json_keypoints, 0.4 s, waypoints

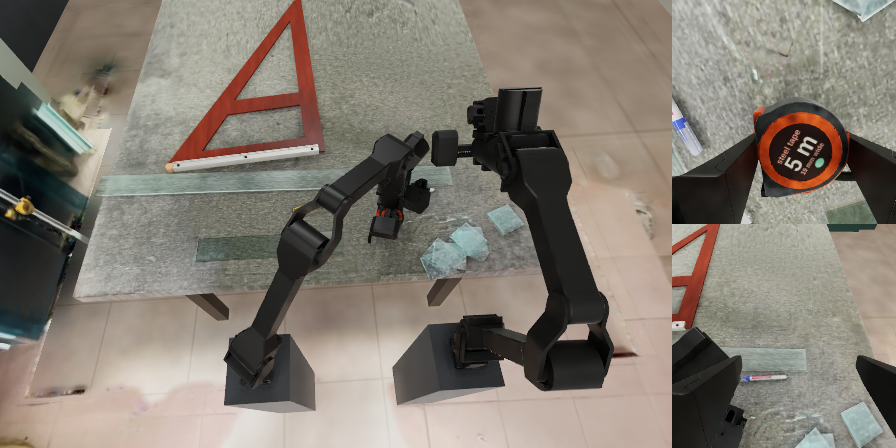R 356 -240 296, 78 -4 -62, -3 -100 2, 86. L 324 -103 61, -5 -11 -99, -94 33 1, 55. Camera -116 44 848, 48 -1 -88, -6 -100 -2
{"right": {"points": [262.4, -235.6, 370.4, 357.7, -186.8, 294.6, 354.8, -292.8, 296.9]}, "left": {"points": [330.1, -89.2, 179.8, 289.3, -90.1, 60.9, 359.6, -115.0, 60.4]}}

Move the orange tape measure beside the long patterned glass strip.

{"right": {"points": [262.4, -235.6, 370.4, 357.8, -186.8, 294.7, 354.8, -292.8, 297.0]}, "left": {"points": [363.2, 51.8, 177.9, 328.2, 49.2, 58.8, 388.3, 27.9, 58.6]}}
